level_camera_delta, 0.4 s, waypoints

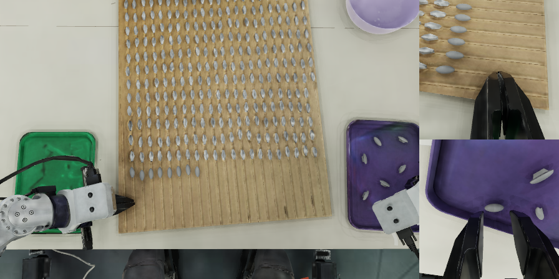R 351 696 66, 14 99 7, -41 -1 91, 25. L -125 705 52, 76 64 14, 17 1 -99, 0. Camera 721, 1 98 22, 100 -1 0

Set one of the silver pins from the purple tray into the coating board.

R502508495498498499501 L496508495497499503500
